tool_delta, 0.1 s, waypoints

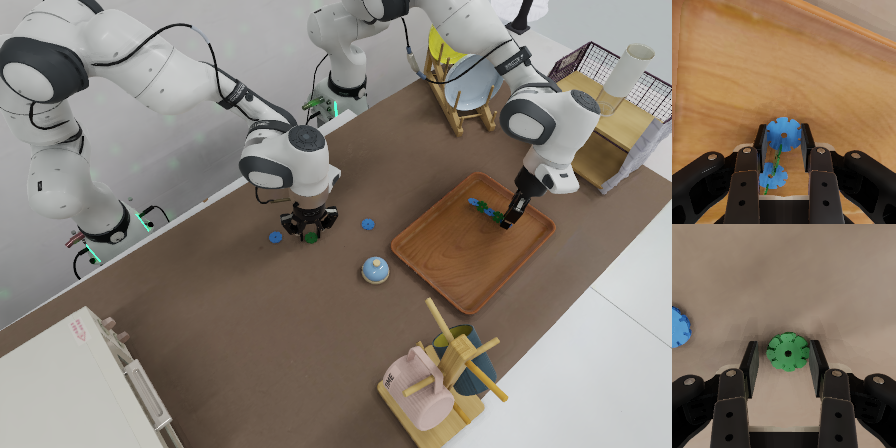R -72 942 594, -4 100 0, 98 4 21, 41. L 427 920 621, -19 96 -18, -49 -25 -83, 32. Camera 957, 0 83 55, 100 1 0

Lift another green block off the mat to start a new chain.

R497503504500499500501 L500500500500500500468
